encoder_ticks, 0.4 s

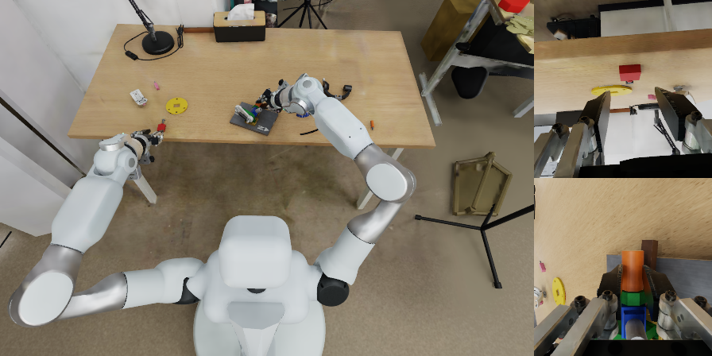R joints -100 -66 80 75 -144 -21 41, 645 6 45, 50 52 -69, -27 -66 -70, 20. L joints 43 46 -23 -112 37 -32 11, 513 381 43, 81 -3 -58, 4 100 0, 43. Camera -131 -18 877, 48 -1 -88, 0 -100 1
913,1292,2957,2899,408,1814,2520,20,2538,2573,1785,777,2465,1683,2178,43

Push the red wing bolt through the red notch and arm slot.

913,1292,2957,2899,408,1814,2520,8,2541,2579,1800,767,2465,1698,2174,44
